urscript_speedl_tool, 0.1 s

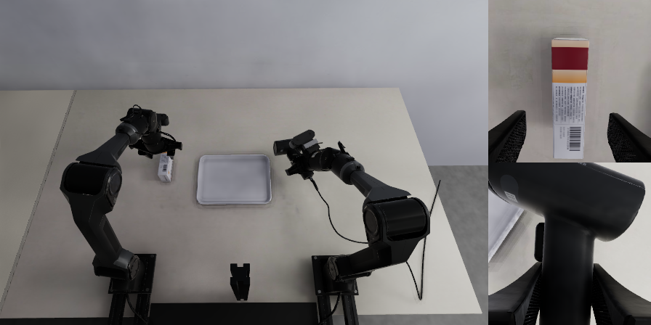R 184 859 461, -26 86 43, 87 1 50, 36. L -281 860 487, -1 100 7, 100 1 -3, 65. Camera 956, 0 88 47, 100 0 0

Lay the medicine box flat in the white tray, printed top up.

speedl(in_tool([0.000, 0.000, 0.000, 0.00, 0.00, 0.00]), a=5) # right
rq_move(190) # right
speedl(in_tool([-0.010, 0.000, 0.088, 0.00, 0.00, 0.00]), a=5) # left
rq_move(103) # left
